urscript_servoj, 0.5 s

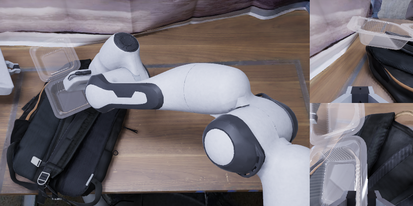R joints 6 53 36 -88 -7 150 55, 606 214 131, 3 47 -88, 36 -83 -43, 12. L joints 56 72 -45 -68 -14 120 153, 715 478 96, 34 -75 -57, -91 -41 0, 0. Camera 15 27 1136, 47 -2 -88, -3 -100 0
servoj([0.1039, 0.9247, 0.6249, -1.5406, -0.1229, 2.6235, 0.9669]) # right
rq_move(215) # right
servoj([0.9767, 1.2602, -0.7831, -1.1830, -0.2397, 2.0975, 2.6749]) # left
rq_move(255) # left

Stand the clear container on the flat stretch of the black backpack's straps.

servoj([0.1512, 0.9897, 0.5971, -1.4823, -0.1342, 2.6416, 0.9718]) # right
rq_move(222) # right
